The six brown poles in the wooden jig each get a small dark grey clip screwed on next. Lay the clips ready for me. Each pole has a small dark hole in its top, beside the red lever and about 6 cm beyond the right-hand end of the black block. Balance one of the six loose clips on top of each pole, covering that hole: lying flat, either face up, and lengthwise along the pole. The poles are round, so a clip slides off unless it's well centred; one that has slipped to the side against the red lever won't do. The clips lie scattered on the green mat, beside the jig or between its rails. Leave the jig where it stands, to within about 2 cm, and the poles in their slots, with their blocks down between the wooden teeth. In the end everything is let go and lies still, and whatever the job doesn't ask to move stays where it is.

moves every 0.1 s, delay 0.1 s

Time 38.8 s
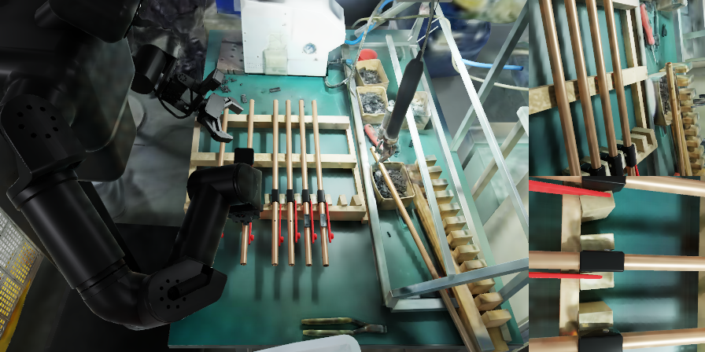C554 R489744396501594534600500498012e457667309 L485730459581556483479501402107e360670480

R498502502
R498501502
R498501502
R499501502
R499501502
hold
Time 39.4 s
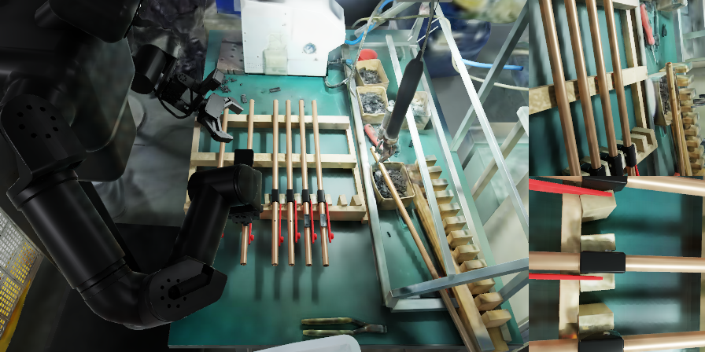C554 R489745396501594534600500498012e457667309 L485730459581556483479501402107e360670480

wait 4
R499502500
R499503501
R499502501
hold
hold
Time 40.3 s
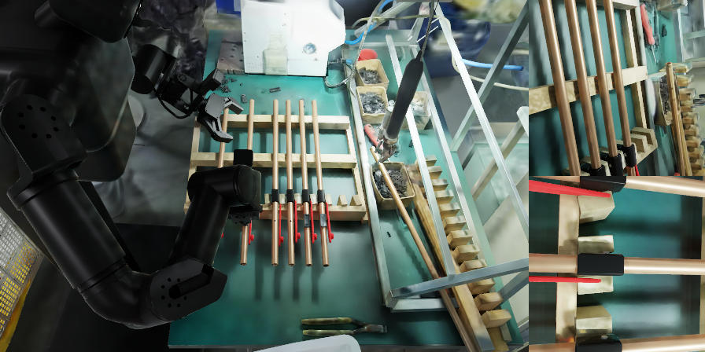C554 R488746397501594534600500498012e457667310 L485730459581556483479501402107e360670480

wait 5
R500500500500499500514
R500500500500499500513
R500500499500500500510
hold
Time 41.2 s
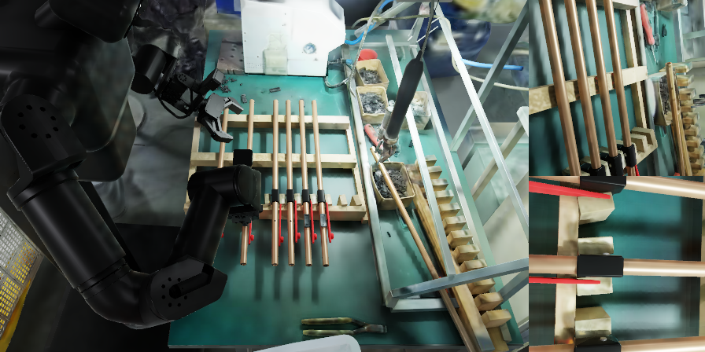C554 R488746397501594534600500499024e457667310 L485730459581556483479501402107e360670480

hold
hold
R500495500500500500505 L502501511500498502494
R500490500500500500505 L503502521500497503494
R501477499 L507501531500495503488e508502519
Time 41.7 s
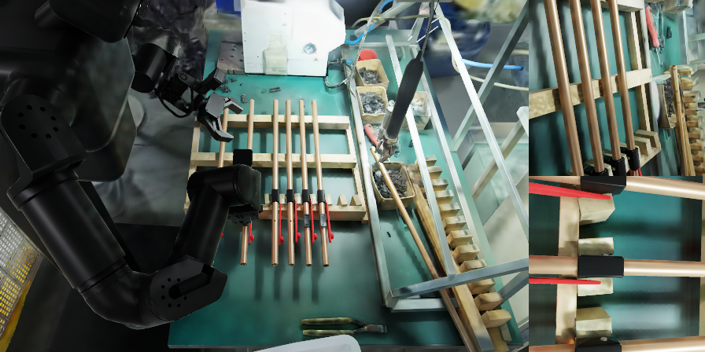C554 R488744397500594534600500499028e457666309 L486731463580558485481500402103e361671482

R502466498 L507502536500494504491e510502525
R504462493 L508502537502496504486
R504464487 L507502535501495504490
R504476487 L506501524501496503494e508501516
